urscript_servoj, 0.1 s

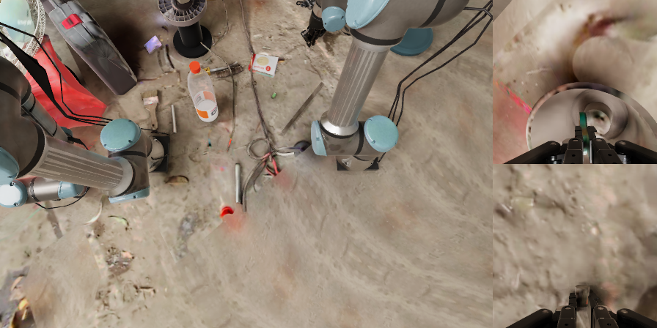R joints 89 -68 117 -138 -90 154, 517 -280 14, 0 0 -100, 43 -90 0, 16. L joints 189 -80 153 -170 -110 10, -94 715 -13, 31 17 -93, -95 6 -31, 8. Camera -304 29 991, 26 -1 -97, -1 -100 1
servoj([1.5570, -1.1936, 2.0377, -2.4133, -1.5675, 2.6889]) # right
rq_move(210) # right
servoj([3.3041, -1.3912, 2.6724, -2.9732, -1.9181, 0.1756]) # left
rq_move(232) # left

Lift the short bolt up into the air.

servoj([1.5570, -1.1937, 2.0376, -2.4143, -1.5675, 2.6889]) # right
rq_move(254) # right
servoj([3.3041, -1.3919, 2.6724, -2.9721, -1.9181, 0.1759]) # left
rq_move(190) # left
